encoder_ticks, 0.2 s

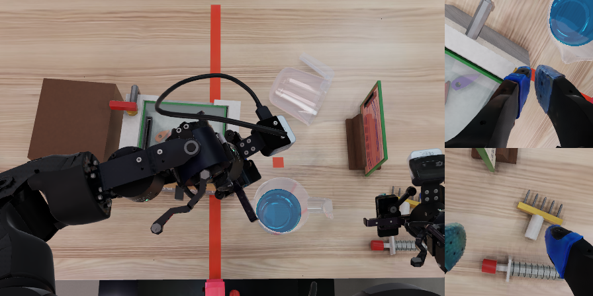R joints -29 86 -27 107 80 -19 -6, 202 -299 108, 48 1 -88, 9 -99 4, 58. L joints -48 -17 73 102 -47 10 79, 234 -46 162, 15 -30 -94, -90 -43 0, 5. Camera 44 -13 896, 29 0 -96, -1 -100 0
1717,3029,1737,3269,2961,1834,1976,58,1504,1855,2879,3211,1511,2167,2949,5

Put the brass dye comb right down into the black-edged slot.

1774,2952,1751,3196,2976,1840,1863,76,1506,1852,2879,3216,1512,2166,2939,5
